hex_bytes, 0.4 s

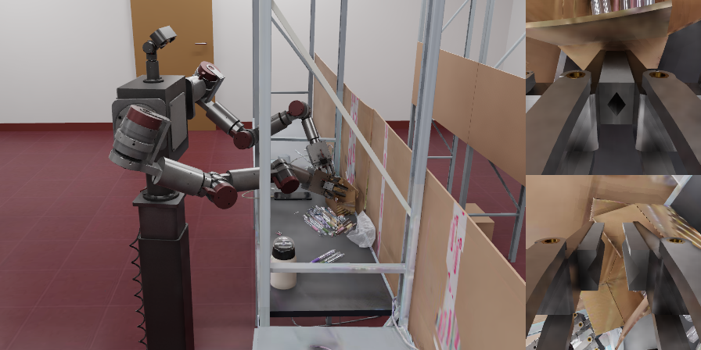R 302 747 1866, 71 46 53, -34 89 -31, 13. L 282 801 2031, 32 82 -48, -95 24 -21, 0. Camera 855, 0 34 94, 100 0 0

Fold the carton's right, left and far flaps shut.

7E08CC84F800800800D7A8008038008077FF7F9FFF
